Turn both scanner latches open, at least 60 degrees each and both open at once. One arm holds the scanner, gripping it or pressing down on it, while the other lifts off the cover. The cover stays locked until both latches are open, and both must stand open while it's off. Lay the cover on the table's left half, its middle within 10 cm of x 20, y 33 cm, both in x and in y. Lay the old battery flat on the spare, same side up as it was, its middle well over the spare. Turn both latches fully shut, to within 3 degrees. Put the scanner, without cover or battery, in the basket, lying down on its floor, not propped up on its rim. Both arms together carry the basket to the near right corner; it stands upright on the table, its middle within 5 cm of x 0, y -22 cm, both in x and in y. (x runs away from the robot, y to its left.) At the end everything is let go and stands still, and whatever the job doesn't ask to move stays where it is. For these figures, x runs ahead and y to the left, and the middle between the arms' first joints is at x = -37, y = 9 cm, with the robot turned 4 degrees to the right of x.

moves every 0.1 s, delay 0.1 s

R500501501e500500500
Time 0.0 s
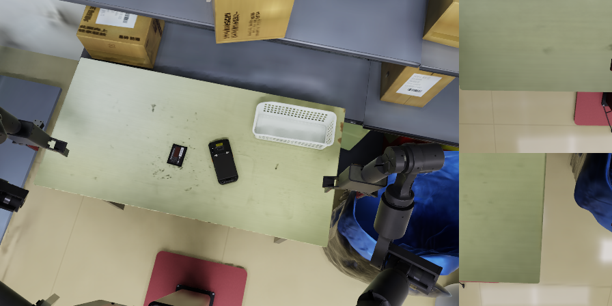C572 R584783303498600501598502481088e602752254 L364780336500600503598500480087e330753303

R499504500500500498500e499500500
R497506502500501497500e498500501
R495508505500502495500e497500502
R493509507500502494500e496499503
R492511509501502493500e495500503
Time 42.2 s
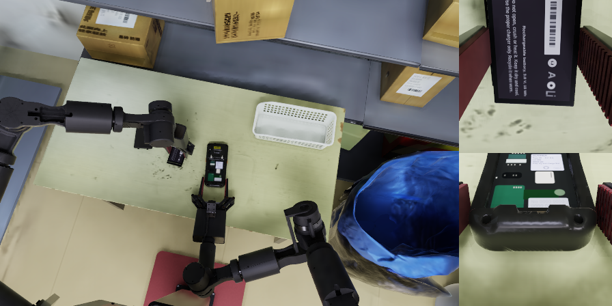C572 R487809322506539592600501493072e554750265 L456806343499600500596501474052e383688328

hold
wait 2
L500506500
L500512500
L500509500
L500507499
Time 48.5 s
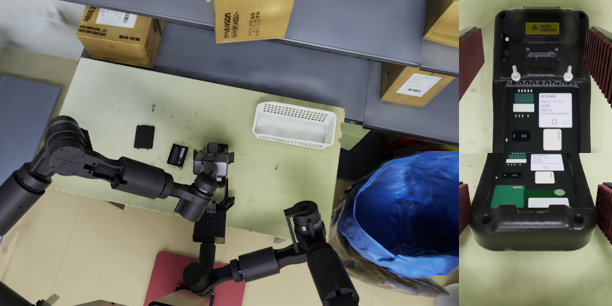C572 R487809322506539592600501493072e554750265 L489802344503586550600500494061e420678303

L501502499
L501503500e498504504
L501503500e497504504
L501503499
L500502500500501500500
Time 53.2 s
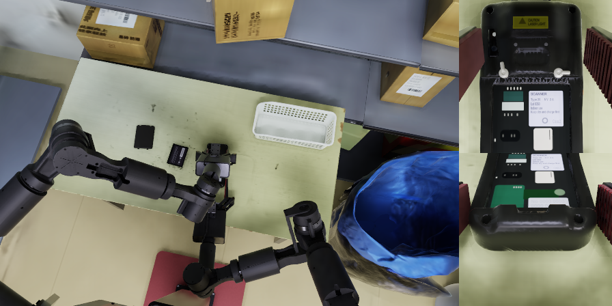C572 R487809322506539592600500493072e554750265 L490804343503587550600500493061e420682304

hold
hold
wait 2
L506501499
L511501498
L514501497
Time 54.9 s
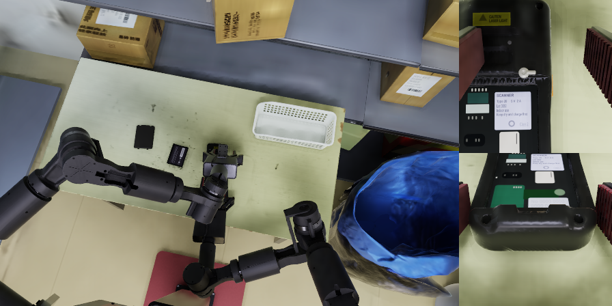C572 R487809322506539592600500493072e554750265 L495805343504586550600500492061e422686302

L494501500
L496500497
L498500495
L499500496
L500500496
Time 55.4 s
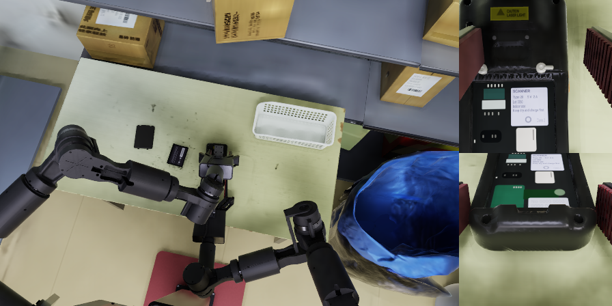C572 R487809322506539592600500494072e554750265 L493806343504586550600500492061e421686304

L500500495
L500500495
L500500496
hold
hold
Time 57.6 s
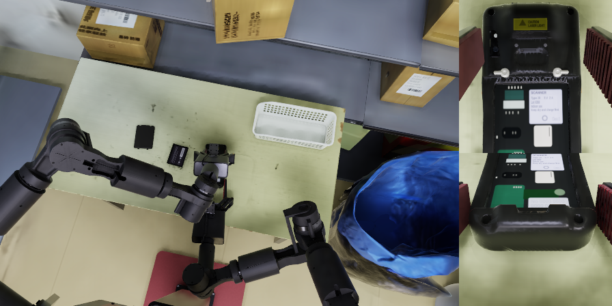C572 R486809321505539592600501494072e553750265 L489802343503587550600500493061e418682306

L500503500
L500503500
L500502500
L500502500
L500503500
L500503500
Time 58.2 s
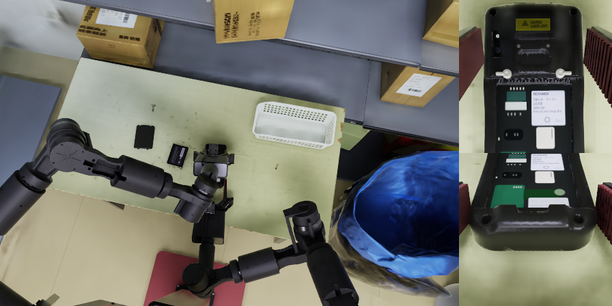C572 R486809321505539592600501494072e553750265 L489803343503587550600501493061e418682306

L500503500
L500503500
L500501500
hold
hold
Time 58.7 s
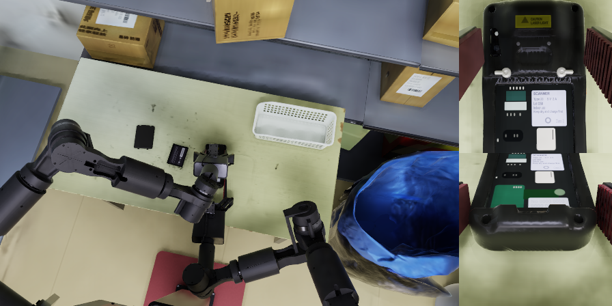C572 R486809321505539592600501494072e553750265 L489804343503587550600501493061e418683306

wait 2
L503501501
L507503501
L505502500
L502504500
L501506501
L500504500
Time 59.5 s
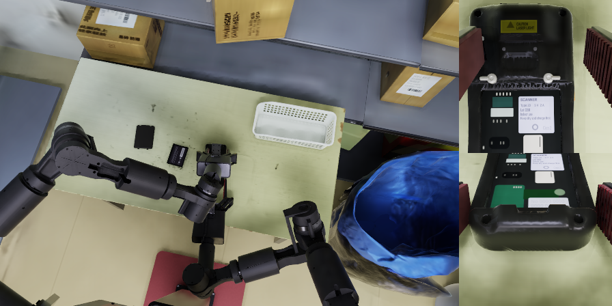C572 R486809321505539592600501494072e553750265 L491805344503586550600500494061e420685305

hold
L500499497
L500499495
L501499494
L501499496
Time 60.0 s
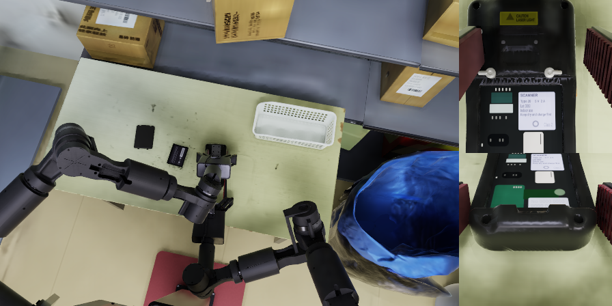C572 R486809321505539592600501494072e553750265 L491806342503586550600500493061e420685304

L501499496
L500500495
L500500495
L500500496
L500500498
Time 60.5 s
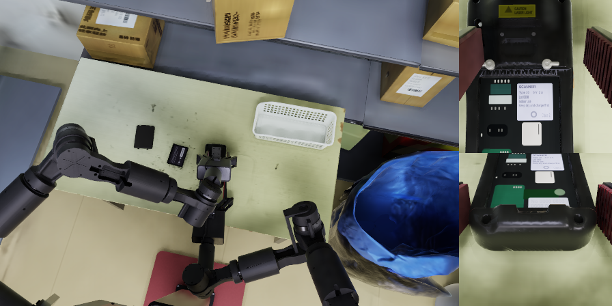C572 R486809321505539592600500494072e553750265 L491805341503586551600501493061e420684304

Le498504503
L498495502e495500505
L497490503
L497491504
L499496502
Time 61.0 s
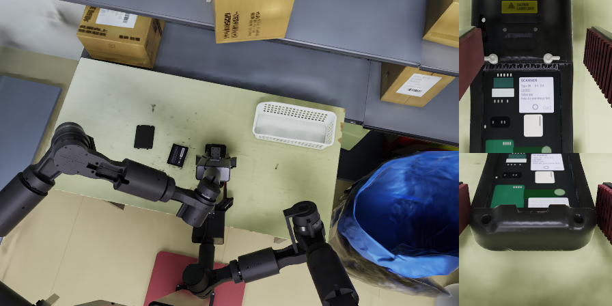C572 R486809321505539592600501494072e553750265 L490803341503587550600500494061e419684306

hold
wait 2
L498499502499499500500e496499504
L492496510498499499500e488496512
L483492519498500498500e475492522
L474487527497500497500e462490531
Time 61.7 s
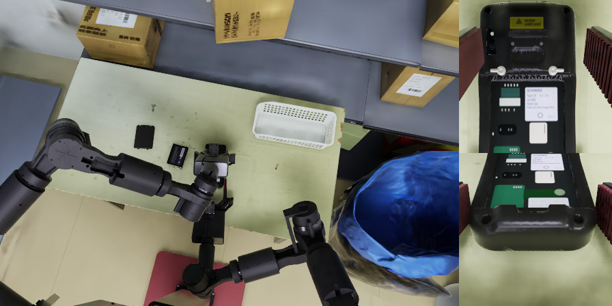C572 R486809321505539592600501494072e553750265 L487801345504587548600499494061e411681311

L468483531496500496500e451489535
L463479533496500495500e441489535
L460474533497500494500e432489533
L457471532498501493500e425490528
L456468530499501491500e421492521
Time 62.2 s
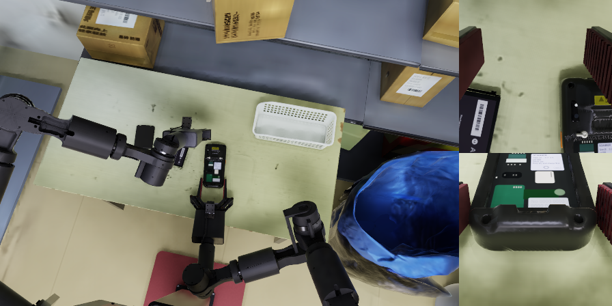C572 R486809321505539592600501494072e553750265 L468789361513589543599490492061e382676326

L457466526500501491500e421494513
L459466522501501492500e426496505
L463468518502500492500e434497499
L468472513503500493500e444498495
L476479509503500495500e459500494
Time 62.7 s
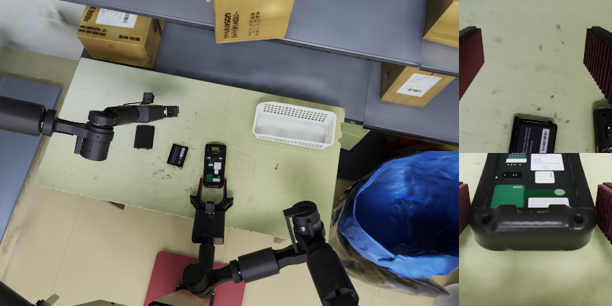C572 R486809321505539592600501494072e553750265 L449772371527585545596476489061e349674330

L485487505502500497500e475500496
L495495501e491500498
hold
hold
hold
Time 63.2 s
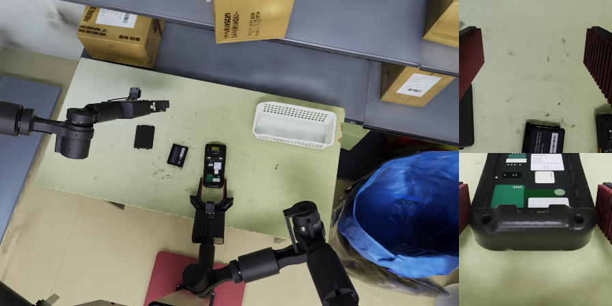C572 R486809321505539592600501494072e553750265 L445769372529584546596473488061e340674329

hold
R500500499500500500515
R500500500500500500515
R499500500500500500512
R500500500500500500505
hold
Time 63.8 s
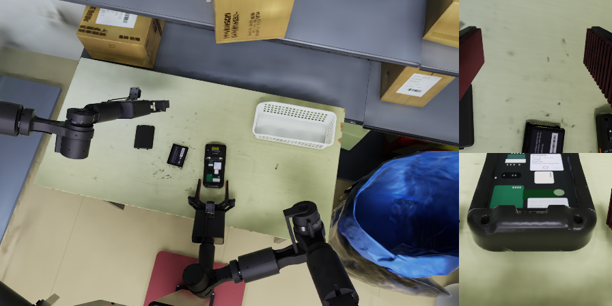C572 R486809321505539592600501494084e553750265 L445769372529584546596473488061e340674329

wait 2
R500494500
R500488500
R499486500
R500486500
R500488500
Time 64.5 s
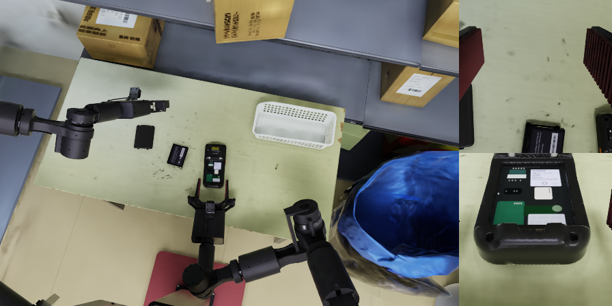C572 R486804321505539592600501494084e555748267 L445769372529584546596473488061e340674329

R499490503496494497500
R499491505493488493500
R500492508492486493500
R500494509492486493500
R501495510492486493500
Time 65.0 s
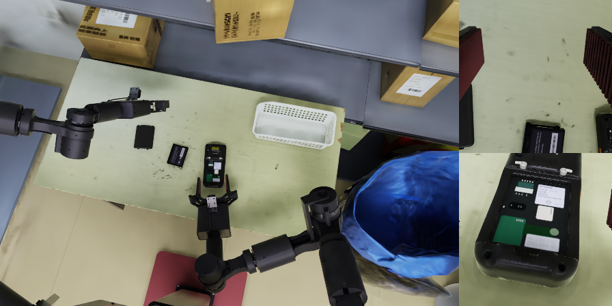C572 R486801323493550586598489514084e565737275 L445769372529584546596473488061e340674329

R500495510491486493500
R502496511491486493492
R501496512492486493492
R501497512492487493491e521453513
R501496512492487493500e518452511
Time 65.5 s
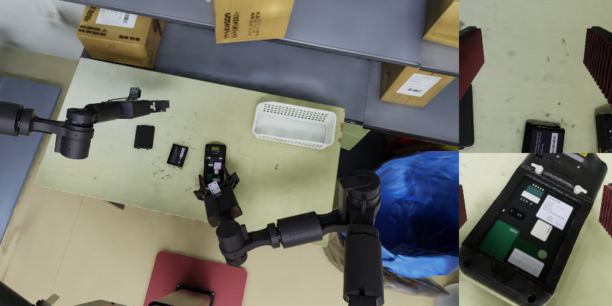C572 R484800327478565572588482543075e579719282 L445769372529584546596473488061e340674329

R501496512492486492500
R501497512491487493500
R501497512492488494500
R501498511492488494500
R501499511491487493500e503472501
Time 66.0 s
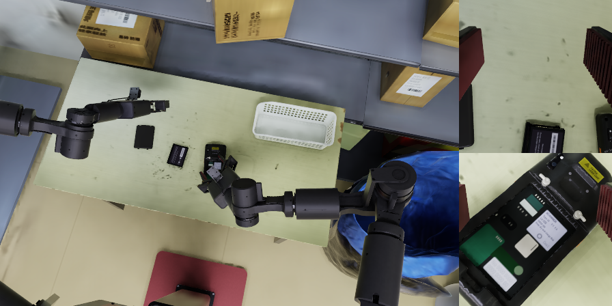C572 R484800331471579554569478569075e585700284 L445769372529584546596473488061e340674329

R500498511491487493500e498476502
R500498511491488493500
R500499511491488494500
R499500510491489494500
R499501508491491494500
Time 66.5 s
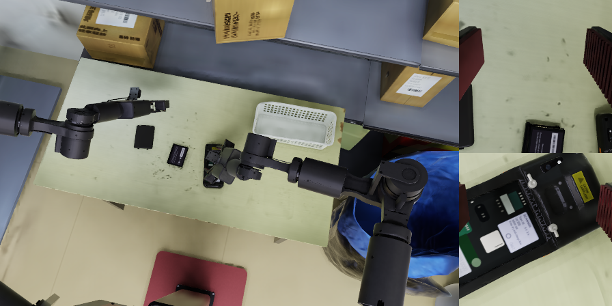C572 R486800337473591532544482588075e584693285 L445769372529584546596473488061e340674329

R498500506494494496500
R499500505495494497500
R499500505494492496500
R499500506494493496500
R498501503496496498500
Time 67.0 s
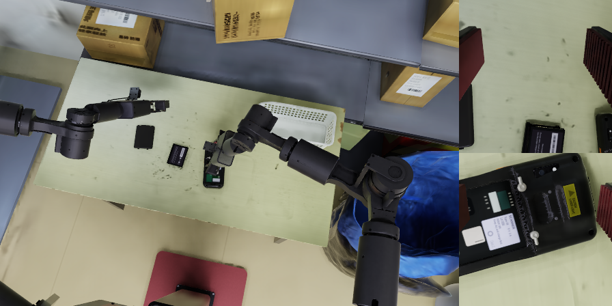C572 R485800340477595518528488595075e576695287 L445769372529584546596473488061e340674329

R498501502497497498500
R499501503496494496500
R499500504496494496500
R498500503496496497500
R499500502497496498500
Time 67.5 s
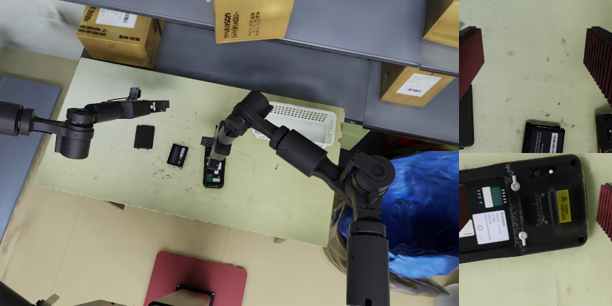C572 R486801342481598510518493598074e568696288 L445769372529584546596473488061e340674329

R499500502498497499500
R499501503499498499500
R499501503499498499500
R499500502498498499500
R499500502
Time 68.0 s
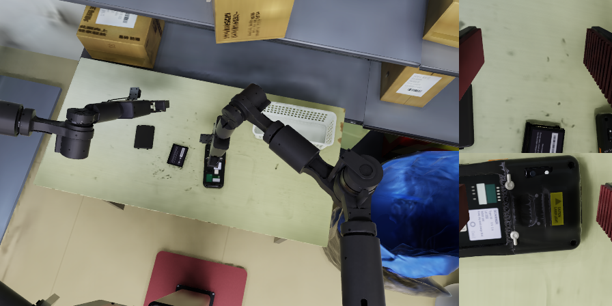C572 R486801343483598506512496599074e562697288 L445769372529584546596473488061e340674329

R499500502499499499500
R500501502499498499500
R499501502499498499500
R500501502498498499500
R499500502498498499500
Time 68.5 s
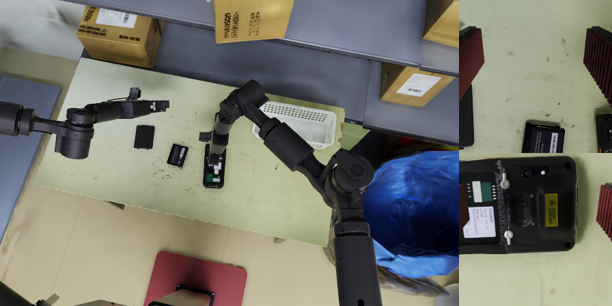C572 R486801344485599503509498600074e558698288 L445769372529584546596473488061e340674329

R499500502499499499500
R499501502499498499500
hold
hold
hold
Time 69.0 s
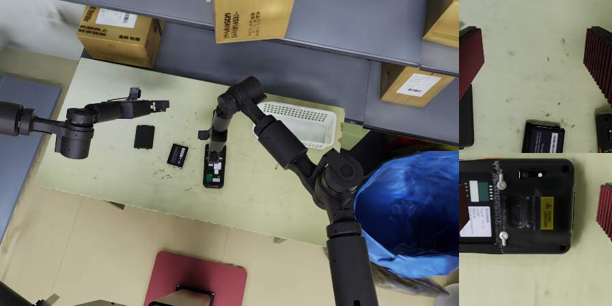C572 R485802344486599501506500600074e554698288 L445769372529584546596473488061e340674329

hold
R504504501
R508508501
R510510501
R507507500
R502508500
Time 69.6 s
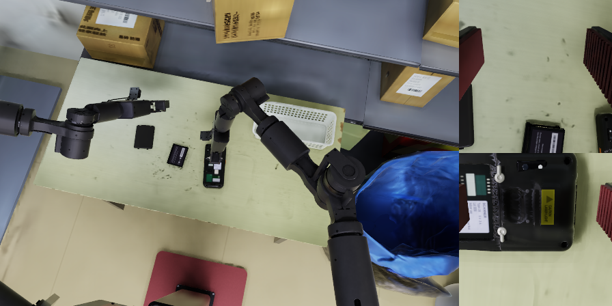C572 R487804344485599501506500600074e555700288 L445769372529584546596473488061e340674329

R500511500
R500510500
R500508500
R500508500
R501506499
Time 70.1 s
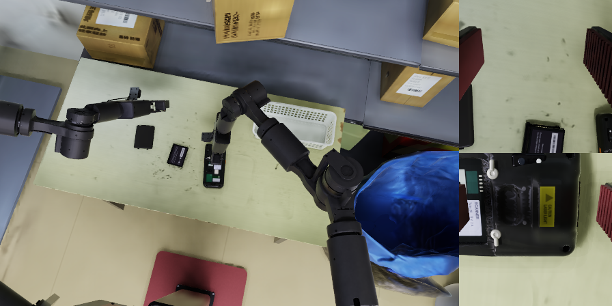C572 R487808345485599501506500600074e555701288 L445769372529584546596473488061e340674329

R501502499
R500500500500500500492
R500500500500500500492
R500500500500500500484
R500501500500500500484
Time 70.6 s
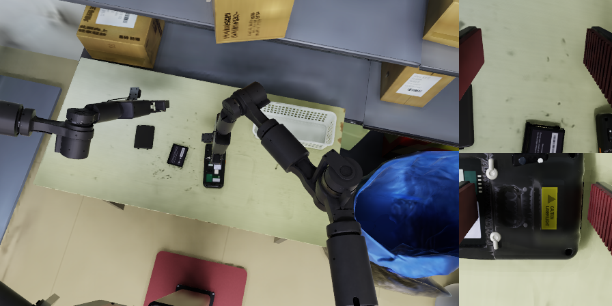C572 R487808344485599501506500600062e555702288 L445769372529584546596473488061e340674329

R500501500500500500484
R500500500500500500484
R500500500500500500492
R501501500500500500484
R500500500500500500492
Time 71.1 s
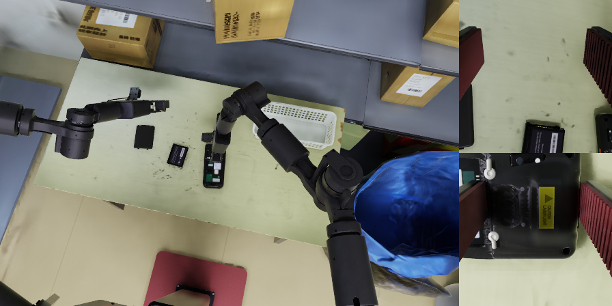C572 R487808345485599501507500600056e555702288 L445769372529584546596473488061e340674329

R500500500500500499492
R500494500500500500492
R500488500
R500492500
R500490501
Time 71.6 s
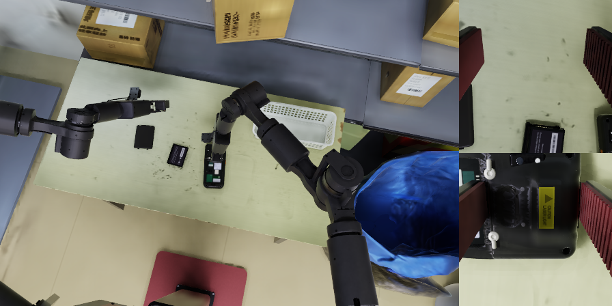C572 R487807345485599501506500600056e555701288 L445769372529584546596473488061e340674329

R499486500
R499484501
R499486501
R499492501
R499497500
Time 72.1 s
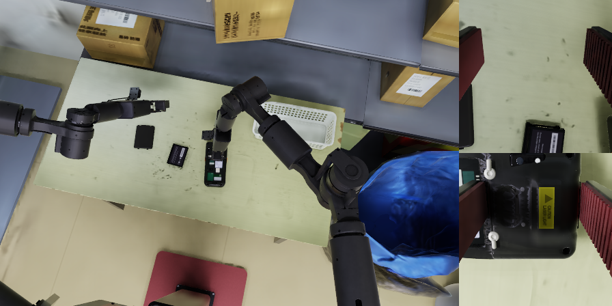C572 R488802345486599501506500600056e556698288 L445769372529584546596473488061e340674329

hold
hold
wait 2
R505493503500503499490e502494500
R518478509501510499490e512482501
R533462514502518498490e526469501
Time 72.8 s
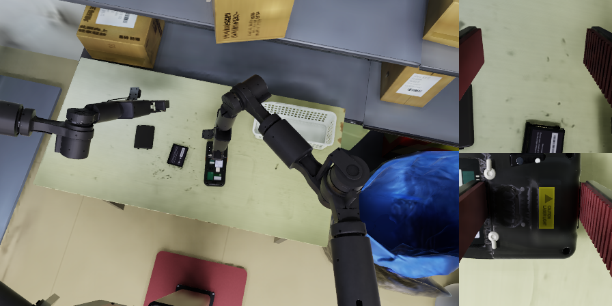C572 R490797346486599502513500599056e559694288 L445769372529584546596473488061e340674329

R546453515501523497490e532461498
R548452510501524498490e534459495
R542460505501521499490e531464493
R529474501500513499490e520477494
R512489500500505499490e507491497
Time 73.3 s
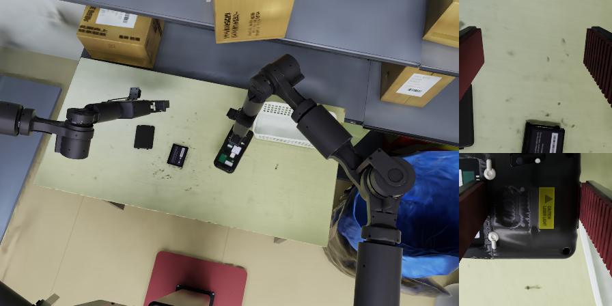C572 R511776350491599508551498586056e572679287 L445769372529584546596473488061e340674329

R503498501
hold
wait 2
R503501501500502500490e502499500
R512502504500508500490e505497499
R525505508499516500490e510495497
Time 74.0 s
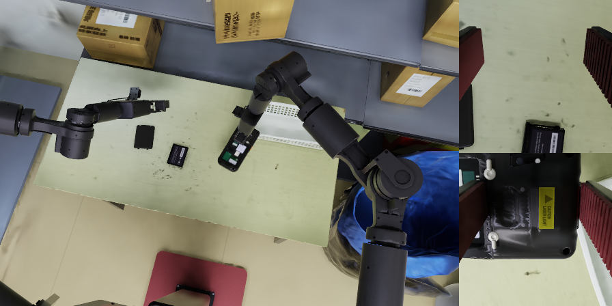C572 R513777350492599507555498583056e575676285 L445769372529584546596473488061e340674329

R538506511499524500490e514493496
R548507513500530499490e518490494
R555507514501532499490e520489493
R560506514501534500490e522489492
R563504514501536501490e521488491
